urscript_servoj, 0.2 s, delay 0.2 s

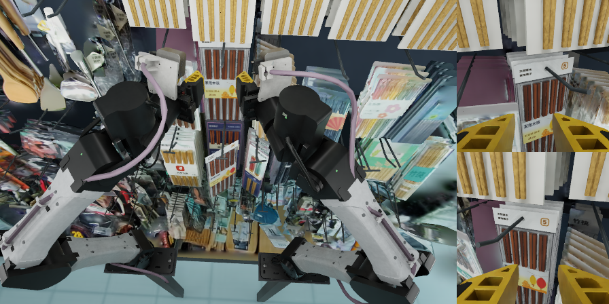R joints 49 61 92 -32 30 0, 256 -65 1328, 95 32 -2, 32 -95 2, 31. L joints -50 61 91 -32 -30 0, 251 66 1329, 95 -33 -1, -33 -95 0, 30. Camera -170 -27 1713, 54 1 -84, 5 -100 2
servoj([0.8475, 1.0728, 1.6078, -0.5600, 0.5231, -0.0084]) # right
rq_move(172) # right
servoj([-0.8713, 1.0587, 1.5946, -0.5532, -0.5312, -0.0068]) # left
rq_move(175) # left

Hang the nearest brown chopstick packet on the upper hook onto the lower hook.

servoj([0.5649, 1.1595, 1.6083, -0.4635, 0.1048, -0.0114]) # right
rq_move(170) # right
servoj([-0.5553, 1.1527, 1.5968, -0.4582, -0.0734, 0.0042]) # left
rq_move(174) # left
